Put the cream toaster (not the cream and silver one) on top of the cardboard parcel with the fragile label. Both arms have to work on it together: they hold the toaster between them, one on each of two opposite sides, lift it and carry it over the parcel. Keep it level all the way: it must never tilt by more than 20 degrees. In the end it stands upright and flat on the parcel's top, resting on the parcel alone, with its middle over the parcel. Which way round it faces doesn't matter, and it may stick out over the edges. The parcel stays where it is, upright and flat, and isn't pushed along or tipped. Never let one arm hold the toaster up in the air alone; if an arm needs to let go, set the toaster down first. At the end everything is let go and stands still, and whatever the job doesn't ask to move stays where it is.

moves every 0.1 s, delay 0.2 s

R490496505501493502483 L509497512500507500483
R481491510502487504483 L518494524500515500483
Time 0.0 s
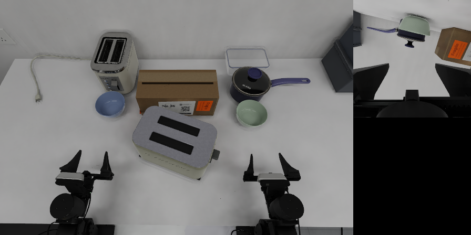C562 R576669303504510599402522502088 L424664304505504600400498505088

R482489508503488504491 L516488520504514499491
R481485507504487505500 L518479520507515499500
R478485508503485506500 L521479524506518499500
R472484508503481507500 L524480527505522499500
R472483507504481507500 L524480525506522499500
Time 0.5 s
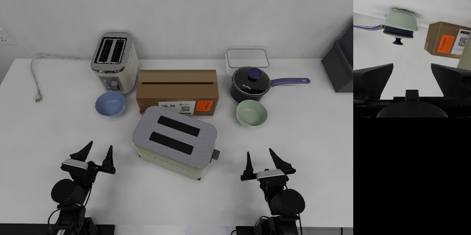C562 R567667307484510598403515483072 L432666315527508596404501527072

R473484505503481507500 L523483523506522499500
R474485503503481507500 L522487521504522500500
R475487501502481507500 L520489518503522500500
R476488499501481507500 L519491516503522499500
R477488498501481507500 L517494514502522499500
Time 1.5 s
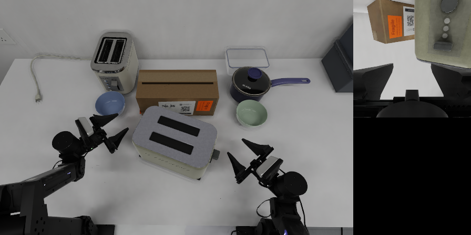C562 R545661307430501571429497430072 L449659333583501555445502583072

R490499493501488500500 L504504503499514500500
R492499494501489500500 L501504503500512500500
R492501494501489500500 L500504504500513500500
R492501492501488500500 L500504504500513500500
R495500495501492500500 L500503502499509500500
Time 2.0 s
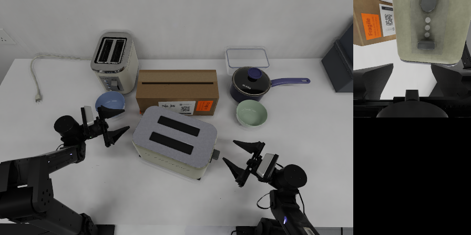C562 R540661304416501553447497416072 L451660335594501533467502594072

R496500495501493500500 L499504502498508500500
R496502495500492500500 L498505503499509500500
R495502493500491500500 L497506503499510500500
R495502493501491500500 L497506503499510500500
R497501496501494500500 L498504502499507500500
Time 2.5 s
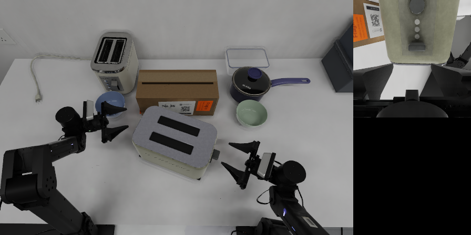C562 R538661301409500542458497409072 L451661336598501518482502598072

R499500498501497500500 L499502501499503500500
L499502501
L499502502
L499502502
L499502502
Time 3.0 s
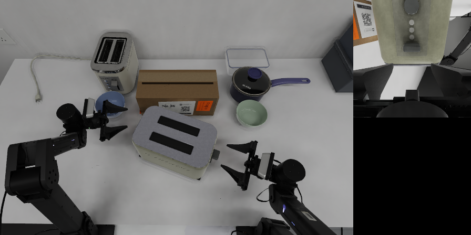C562 R537661300407500537463499407072 L451662336599501512488502599072

L499502501
hold
hold
hold
hold
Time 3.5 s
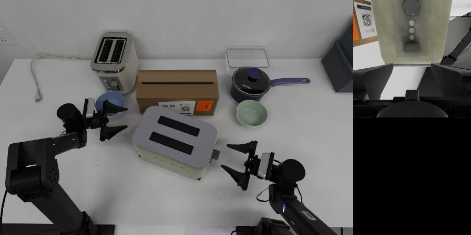C562 R537661300407500537463499407072 L451662337599501512488502599072

R489502505 L510502492500503500500
R479503510 L520503484500506500500
R481502512 L521502482500506500500
R487500510 L516499485501505500500
R492499506 L511499491501503500500
R494499504 L511499493501503500500
R494495502502500499500 L514498498502504500500
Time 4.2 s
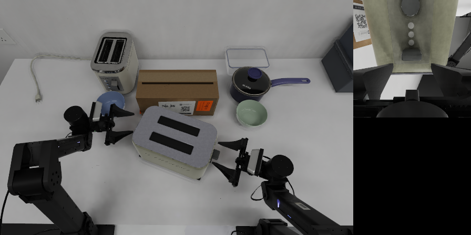C562 R529662303406500535465498406072 L458663331600501505495504600072

R494491502505499498500 L517496501503505500500
R496493505505495498500 L513496496503504500500
R497493508506490499500 L513497489502502500500
R497494509505487500500 L512497485
R496494508505486500500 L512497482502503500500
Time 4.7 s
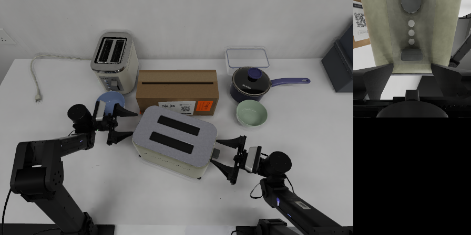C562 R529662306405501532468499405071 L460662330600501502498502600072

R494495505504485500500 L513498479501505500500
R493497503503484500500 L513498476501506500500
R492497502503483501500 L514498474501508500500
R490497501503482501500 L515498473501509500500
R489498499502482500500 L516498472501509500500
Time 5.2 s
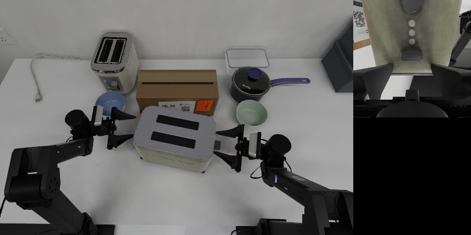C562 R530662313402500518482500402071 L459662327600501507493501600071

R488498498502481500500 L516498472502509500500
R487498500501482500500 L515497469502507500500
R486499501501484500500 L514497468502505500500
R486499497501488500500 L513498475502505500500
R485499494501492500500 L513497485502505500500
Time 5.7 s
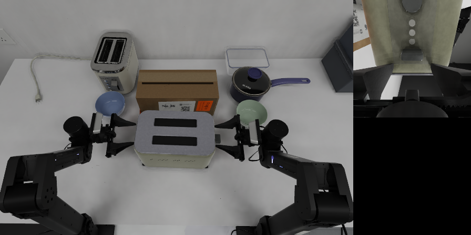C562 R531661318400499499501500400071 L460662318600501505495501600070

R485499494501495500500 L512498491501504500500
R490501496500497500500 L508499494499503500500
R494502498498499500500 L505501495498502500500
R497503499 L502502496497501500500
R497504500497500500500 L502502497
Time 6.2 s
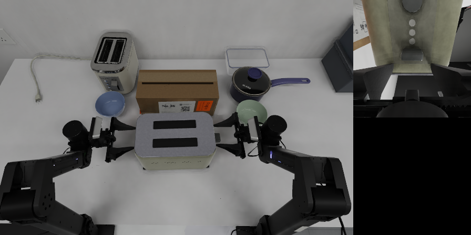C562 R531661318400499496504500400071 L460662316600501504496500600070

R500503500 L500501497499500500500
R503503501497502500500 L497501498
R505503501498503500500 L495500500500499500500
R507502502499504500500 L494500501
R506501502499503500500 L495500501501498500500
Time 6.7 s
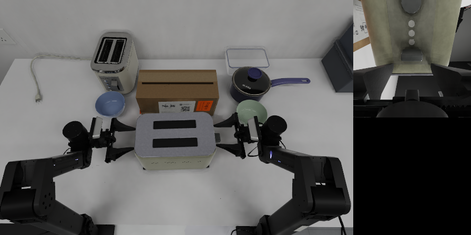C562 R531662318400499497503499400071 L460663316600501504496503600071

R503501502 L497499500
hold
hold
hold
hold
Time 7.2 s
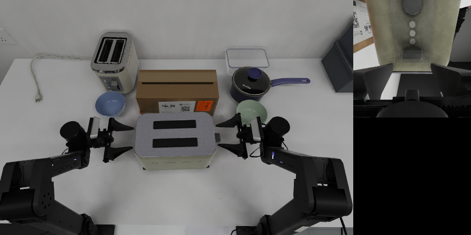C562 R533662319400500499501499400071 L458663316600501506494503600071

hold
hold
hold
R495501499500499500500 L505501500500502500500
R491501498500497500500 L510500501499504500500
R490500497500496500500 L511500500500504500500
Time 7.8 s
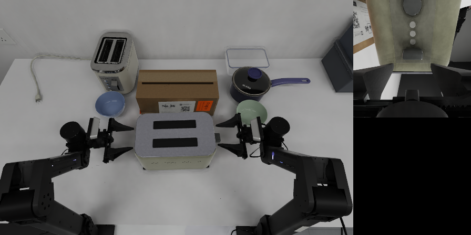C562 R533662319400499500500498400071 L459663316600501506494502600071

R492498497501497500500 L509499499
R492498497501497500500 L507499498500502500500
R490497496502496500500 L509499497500503500500
R488497495502495500500 L511498496501503500500
R485497494502495500500 L513498496501504500500
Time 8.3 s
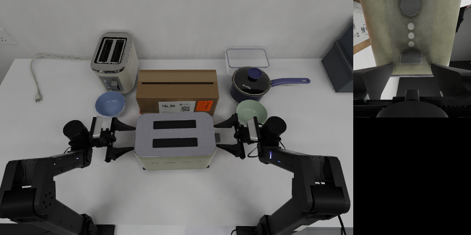C562 R531663318400499497503498400071 L461662316600501503497502600071

R486497494502495500500 L513498496501504500500
R486497495502496500500 L513498496501504500500
R486497494502496500500 L513498496501504500500
R486497494502496500500 L513498496501504500500
R486497495502496500500 L513498496501504500500
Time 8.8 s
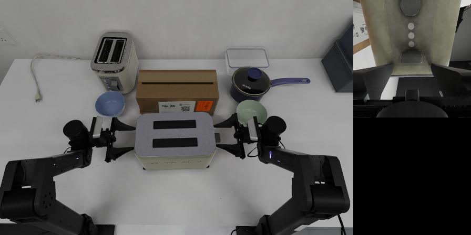C562 R531663318400499496504498400071 L461662316600500503497502600071

R486497495502496500500 L513498496501504500500
R486497494502496500500 L513498496501504500500
R486497495502496500500 L513498496501504500500
R484497493502495500500 L515498495501504500500
R482497491502494500500 L517498493501505500500
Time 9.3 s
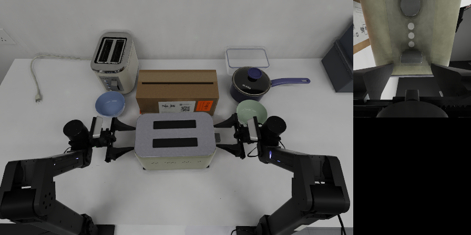C562 R531663318400499496504498400071 L461662316600500503497502600071

R479497489502493500500 L519498492501506500500
R477497487502492500500 L521498491501506500500
R475497486502492500500 L522498490501507500500
R476497486502492500500 L522499491501507500500
R476497487502492501500 L522498491501507500500
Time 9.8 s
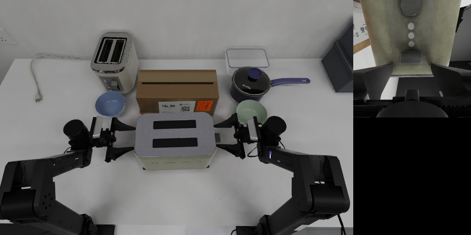C562 R531663318400500496504498400071 L461662316600500503497502600071

R476497487502492501500 L522498491501507500500
R476497487501492500500 L522498491501506500500
R476497487502492500500 L522498491501506500500
R476497487502492500500 L522499491501507501500
R476497487502492500500 L522499491501507501500
